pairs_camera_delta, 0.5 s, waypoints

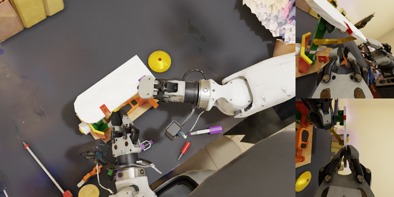R -19 -25 831, -100 -7 1, 1 -25 -97, 9. L -73 41 869, -18 -95 26, 75 -30 -59, 0. Camera 1001, 0 -27 -96

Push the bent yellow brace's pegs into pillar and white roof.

R: position x=+1 y=+0 z=+0 rotation rx=-0.1 ry=-0.1 rz=+0.0 grip=+12 | L: position x=+8 y=+13 z=-4 rotation rx=+0.2 ry=-0.4 rz=-0.7
